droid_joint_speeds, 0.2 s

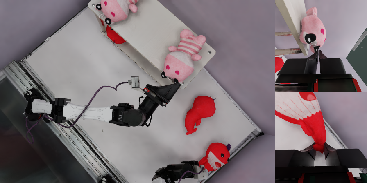R joints -13 107 44 27 29 4, 395 -480 30, 58 -63 -51, -62 -75 23, 26. L joints -46 138 136 16 -58 -80, 544 -76 397, 97 22 13, -14 1 99, 4. Camera 394 -41 1191, 4 5 -100, 75 -66 0

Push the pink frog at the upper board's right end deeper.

[0.00, 0.00, 0.00, 0.00, 0.00, 0.00, 1.00, -0.01, 0.01, 0.01, 0.03, -0.01, 0.01, 0.95]
